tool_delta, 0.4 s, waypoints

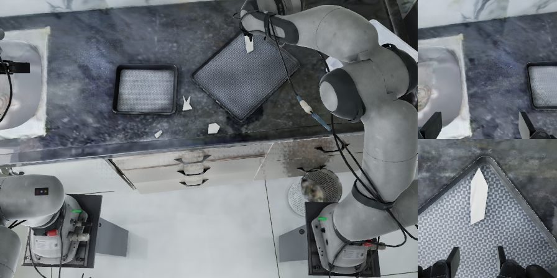R 189 1201 796, -1 100 0, 99 1 12, 47. L -525 920 513, 3 87 49, 100 0 -5, 89. Camera 1326, 1 95 32, 100 -1 0

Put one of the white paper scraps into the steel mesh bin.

R528484526498499501501
